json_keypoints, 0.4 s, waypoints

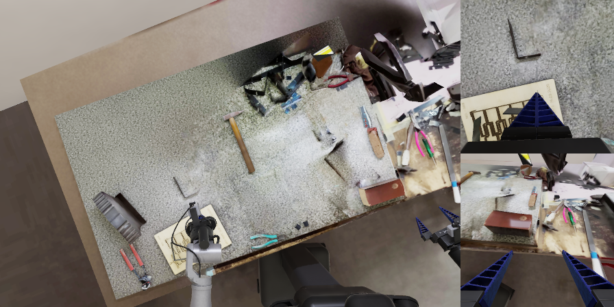R 339 -424 126, 75 29 -59, 38 -92 3, 103. L 361 525 74, 36 10 -93, 26 -97 -1, 2. Camera 568 389 1479, 4 0 -100, -4 -100 0
{"right": {"points": [248.6, -459.0, 196.8, 315.3, -367.3, 123.7, 362.1, -481.5, 127.4]}, "left": {"points": [317.2, 512.5, 184.9, 363.6, 514.2, 73.7, 358.0, 535.5, 73.9]}}

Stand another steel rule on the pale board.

{"left": {"points": [226.6, 553.5, 181.3, 272.7, 558.5, 70.2, 266.3, 577.4, 70.2]}}
